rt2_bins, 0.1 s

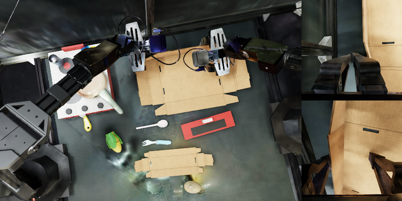R 316 -183 24, 25 29 -92, -96 -6 -28, 63. L 369 15 52, 21 -50 -84, -97 3 -26, 0. Camera 131 54 767, 7 -2 -100, -19 -98 0

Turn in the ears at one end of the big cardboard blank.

0 128 128 128 128 128 128 3 122 129 125 128 128 128 255
